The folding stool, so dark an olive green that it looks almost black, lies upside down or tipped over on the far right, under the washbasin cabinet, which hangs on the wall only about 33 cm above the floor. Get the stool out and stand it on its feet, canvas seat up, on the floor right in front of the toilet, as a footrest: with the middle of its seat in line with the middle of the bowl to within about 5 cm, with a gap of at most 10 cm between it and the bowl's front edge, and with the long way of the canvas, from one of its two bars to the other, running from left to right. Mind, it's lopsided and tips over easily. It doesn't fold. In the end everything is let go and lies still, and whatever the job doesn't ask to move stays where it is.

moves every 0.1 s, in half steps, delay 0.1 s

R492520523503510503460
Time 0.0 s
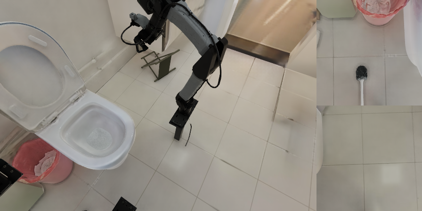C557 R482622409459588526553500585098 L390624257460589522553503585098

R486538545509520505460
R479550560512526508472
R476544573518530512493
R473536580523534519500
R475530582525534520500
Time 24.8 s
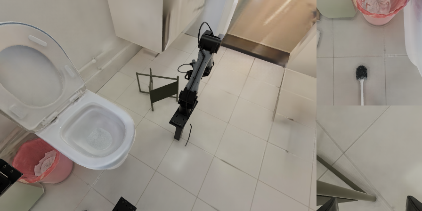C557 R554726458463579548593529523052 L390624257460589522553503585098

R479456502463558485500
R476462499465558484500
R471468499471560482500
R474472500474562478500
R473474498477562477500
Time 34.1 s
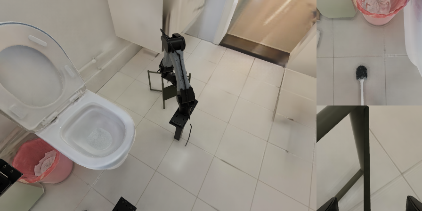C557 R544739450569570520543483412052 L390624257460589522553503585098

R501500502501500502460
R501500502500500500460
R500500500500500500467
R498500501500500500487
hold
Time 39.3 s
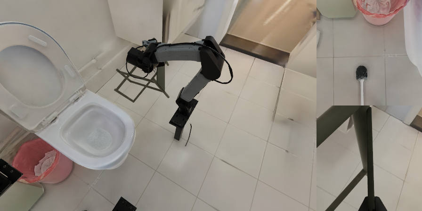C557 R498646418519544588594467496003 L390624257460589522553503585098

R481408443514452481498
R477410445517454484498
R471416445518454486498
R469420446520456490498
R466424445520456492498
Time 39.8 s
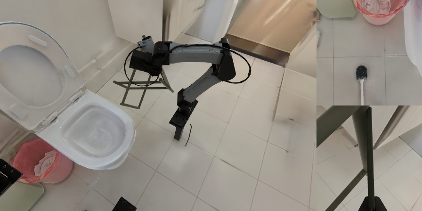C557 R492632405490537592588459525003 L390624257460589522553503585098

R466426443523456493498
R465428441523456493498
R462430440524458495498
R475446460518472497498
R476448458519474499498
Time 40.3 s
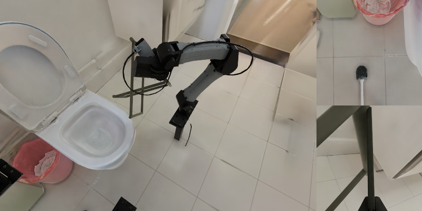C557 R484622392462530588574453548003 L390624257460589522553503585098

R473446450519470499498
R475450456519474499498
R472450449517472499498
R470450443520470501498
R474452448520474501498
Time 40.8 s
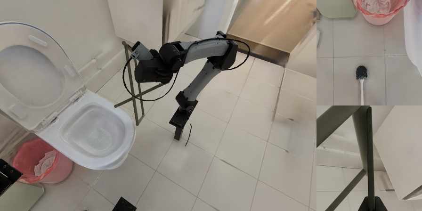C557 R479617382445525580562448558003 L390624257460589522553503585098

R473454440518472501498
R472452436520472501498
R476456441518474501498
R476458436520474501498
R477456429520472501498
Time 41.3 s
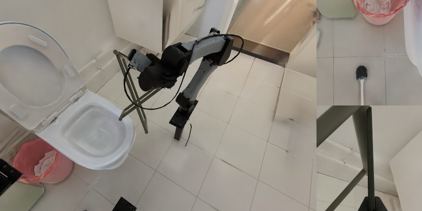C557 R475613370430521568547442567004 L390624257460589522553503585098

R480458435520476501498
R481460428518474501498
R484462424520474501498
R488464429520476501498
R490466422522474500498
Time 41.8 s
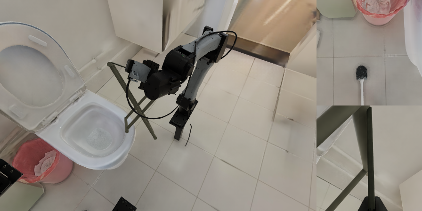C557 R472610354417519553530434569004 L390624257460589522553503585098

R491470419522474500498
R492470423522476500498
R495476420522476500498
R498478416522476500497
R502482415522476500497
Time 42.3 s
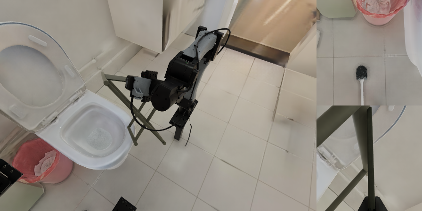C557 R471609338409517538514426566004 L390624257460589522553503585098

R505488412522476500497
R507492411524476501497
R508496410524476501497
R507492439520486502497
R510504440520486502498
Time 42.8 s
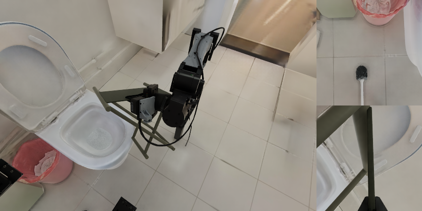C557 R473611321404516522501420560004 L390624257460589522553503585098

R512512435524484501498
R517516421527480502497
R514516438522486502497
R516528439524486501497
R521534440527486502497
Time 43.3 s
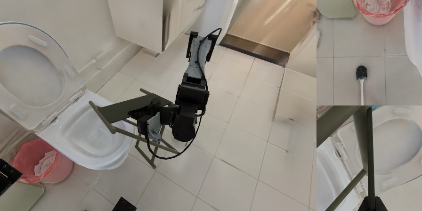C557 R476615309402516513494416554004 L390624257460589522553503585098

R528542430529482501497
R520534444527486502497
R522538448527488502497
R524542449527488502497
R531554440529484503497
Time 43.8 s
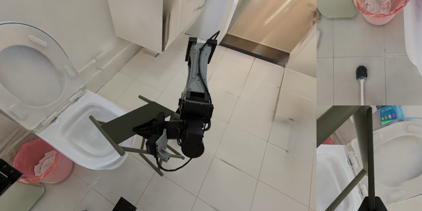C557 R480622297401516504488412545004 L390624257460589522553503585098

R526544453527486502497
R526548459528488504497
R528548458528488504497
R535560449529484503497
R530552462528488504498
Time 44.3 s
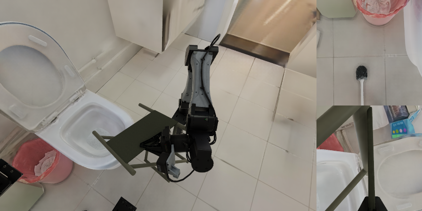C557 R486632287401516495484409537003 L390624257460589522553503585098

R529554466528488506498
R530556468528488506498
R537570463531486507498
R529556471530488505498
R529558475529490508498
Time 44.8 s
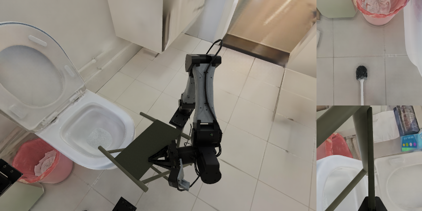C557 R493644279402516488481406528003 L390624257460589522553503585098

R529560477529490508498
R537576474531486507498
R530564483531488507498
R528564489532490509498
R525566488532490509498
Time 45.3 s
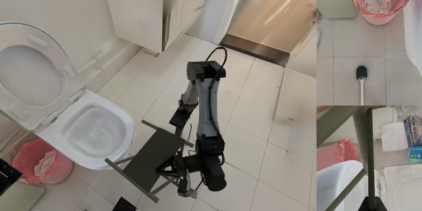C557 R498655274403517483480405522003 L390624257460589522553503585098

R530580483532488509498
R525568492532490509498
R522568495532492509498
R520572496530492509498
R524586495532490510498
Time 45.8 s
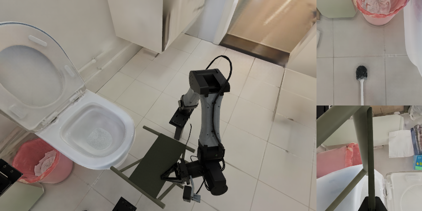C557 R502668270404517479479403516003 L390624257460589522553503585098

R520572501531492511498
R513572501531494511498
R508574499528496510498
R508588499528496510498
R508570503528496510498
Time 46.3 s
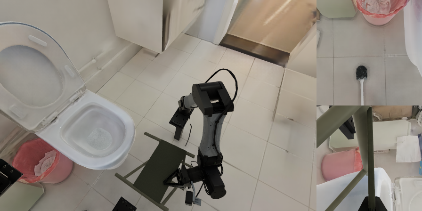C557 R505684268404517476480403511003 L390624257460589522553503585098

R503566503526496511498
R498566501523498510498
R494584500523498510498
R492570506525500509498
R487566505523502510498
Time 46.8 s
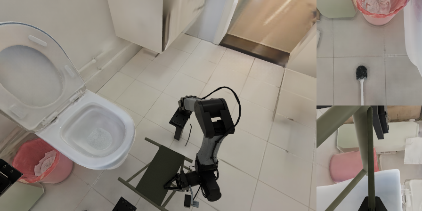C557 R505699267404517476481402508003 L390624257460589522553503585098

R481564501521502509498
R476574499516504508498
R475564508520504507498
R477556514523504508498
R483546511522502506498
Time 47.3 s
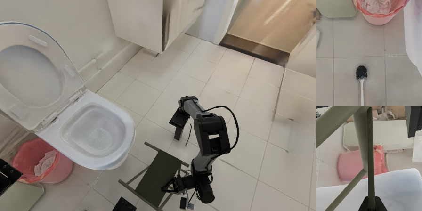C557 R502711266404516478481402510003 L390624257460589522553503585098

R487544510520502507498
R486542514522502506498
R488538518525502507498
R486532519525502507498
R488530518525502507498
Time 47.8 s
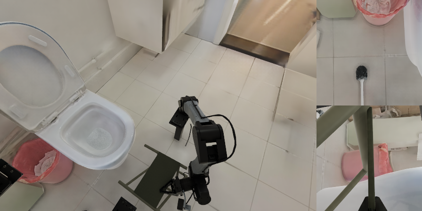C557 R501718265404516479481403513003 L390624257460589522553503585098

R489528520525500507498
R489526520525500507498
R489528520526502506498
R489522522526502506498
R491518521526502506498
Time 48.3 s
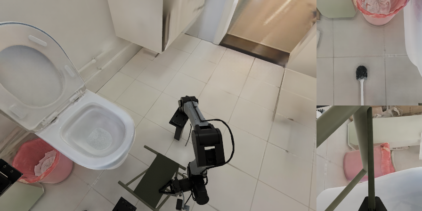C557 R500721265403515479482403513003 L390624257460589522553503585098

R492514523526500506498
R492514523526500506498
R492514523526500506498
R493514525526500506498
R495514524526500505498
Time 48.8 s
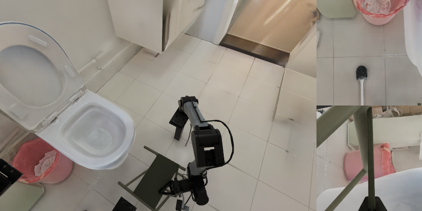C557 R500721265403515479482402512003 L390624257460589522553503585098

R496510521521500504498
R497504514517500504498
R499502507510500503498
R500500504505502502498
hold
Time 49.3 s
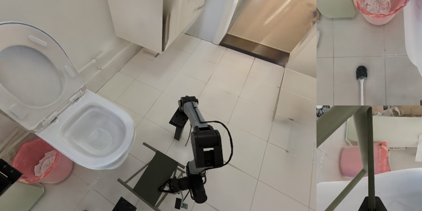C557 R499723267403516480484401503003 L390624257460589522553503585098

hold
hold
R501496497
R500496496
R500496496
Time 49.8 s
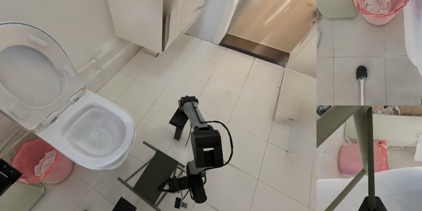C557 R499723268403515481484401502003 L390624257460589522553503585098

hold
hold
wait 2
R499512492
R498524484
R497536477
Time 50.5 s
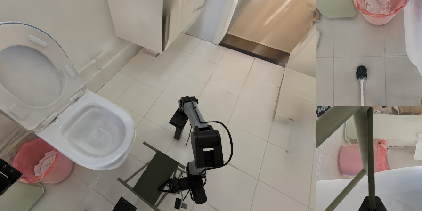C557 R499724266403514481485401504003 L390624257460589522553503585098

R495542478502502499498
R504536483503502503498
R514528486505502507498
R521522493505500511498
R524520501505500513498
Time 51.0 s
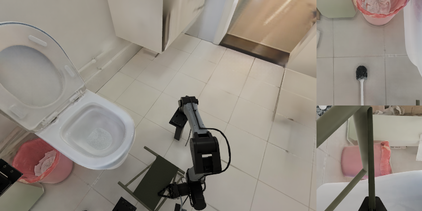C557 R499729262402512484487401502003 L390624257460589522553503585098

R528520504503500512498
R520516507503500507498
R516516508502500506498
R515518511501500508498
R519520509501500508498
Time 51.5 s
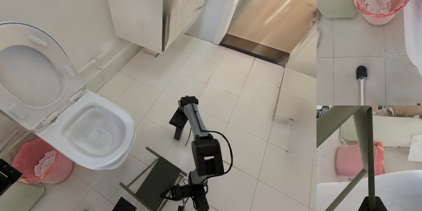C557 R502731261402508484492400500003 L390624257460589522553503585098

R522520511500500511498
R518520512499500509498
R512516514499500507498
R507514517
R505514517
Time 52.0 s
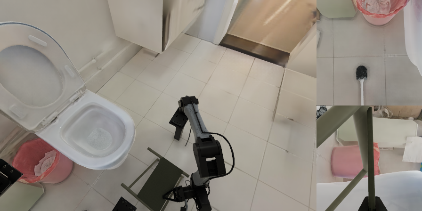C557 R505732260401504483496400499003 L390624257460589522553503585098

R505514517
R505514517
R502514516
R500512515
R496512512
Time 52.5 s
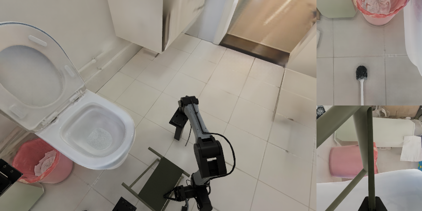C557 R506732261401501483499400500003 L390624257460589522553503585098

R497512508
R494512507
R496512506
R495512504
R495512504
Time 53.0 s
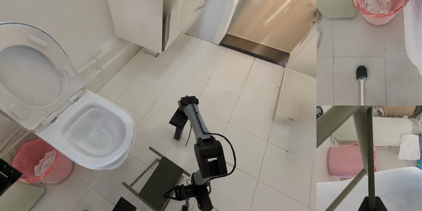C557 R506732261401500483500400501004 L390624257460589522553503585098

R496512502
R496512502
R496512502
R496512502
R496512502
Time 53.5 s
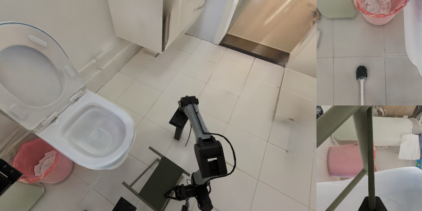C557 R506732261401500483500400501003 L390624257460589522553503585098

R496510502
R496510502
R496512502502498495540
R496512502502498495540
R498506496503498497536
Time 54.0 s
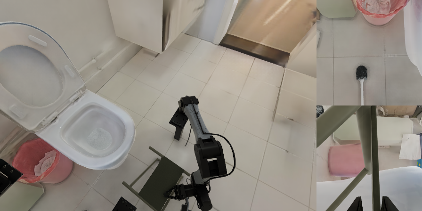C557 R505735264401501484499400498041 L390624257460589522553503585098

R504488479497498497511
R505482476494498496506
R507482475494498496500
R507482475495498498500
R508482477492498497500
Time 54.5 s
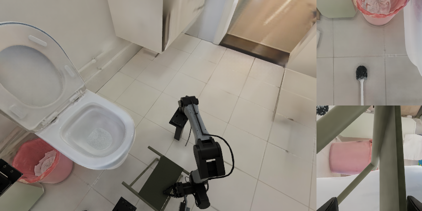C557 R505736264401502484499400496052 L390624257460589522553503585098

R535486470494490496500
R562492468496480495500
R565500473498480494500
R577508477500476494500
R574510480501476493500
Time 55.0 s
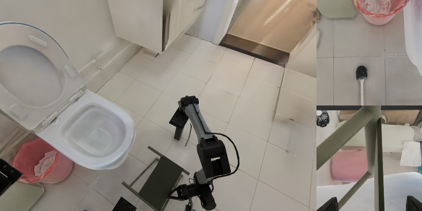C557 R513734260403502476498400499052 L390624257460589522553503585098

R568510481501478493500
R548510485501482493500
R542512487501484491500
R536512487501486491500
R539514488503484490500
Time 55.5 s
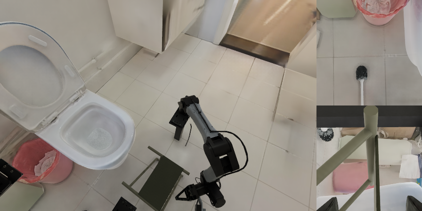C557 R522733259405502468498400499052 L390624257460589522553503585098

R539514488503484492500
R535516490504486490500
R531516492505486491500
R529518492505486491500
R530516490504486490500
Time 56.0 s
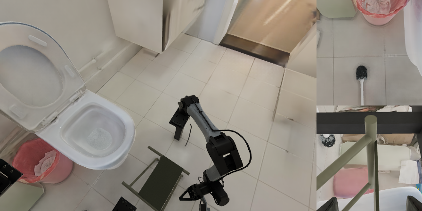C557 R527733258407502463499400499052 L390624257460589522553503585098

R530516490504486490500
R522518491504488490500
R518518491504490490500
R513518490504490490500
R513518490504490490500
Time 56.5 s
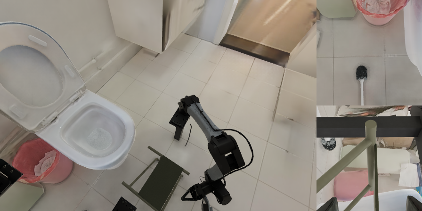C557 R529733258408502462499400499052 L390624257460589522553503585098

R513516490504490490500
R513518490504490490500
R510516494505492491500
R507514497504494494500
R504510498503496497500
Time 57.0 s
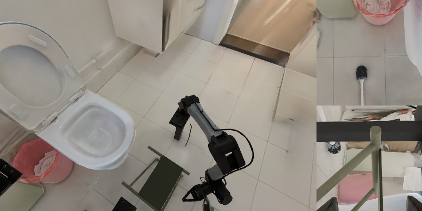C557 R531735256409505459495400498052 L390624257460589522553503585098

R501506502
hold
hold
hold
hold
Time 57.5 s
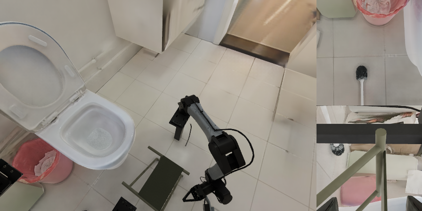C557 R531735256410507458494400497052 L390624257460589522553503585098

hold
hold
hold
hold
hold
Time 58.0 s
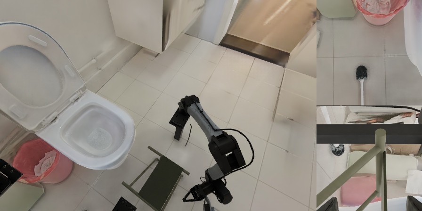C557 R531735256410507458494400497052 L390624257460589522553503585098

hold
hold
hold
hold
hold
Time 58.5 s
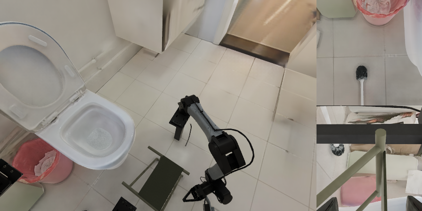C557 R531735256410507458494400497052 L390624257460589522553503585098

done
